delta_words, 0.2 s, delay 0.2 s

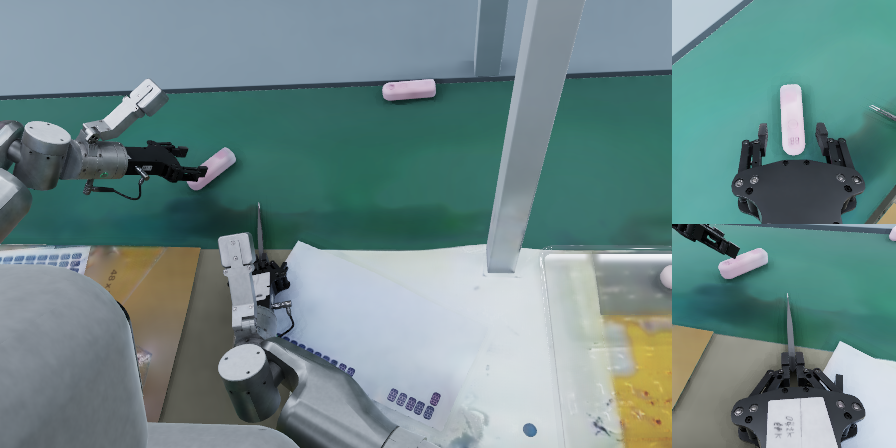R -228 816 460, -12 41 91, 99 -2 13, 7. L -359 781 648, 52 71 48, 67 1 -74, 55. Camera 830, -11 84 54, 99 13 0

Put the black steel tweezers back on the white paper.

R right 39 up 36 away 46 tipnear 3 ccw 5 tipright 12 close 7 L right 0 tipaway 0 open 1
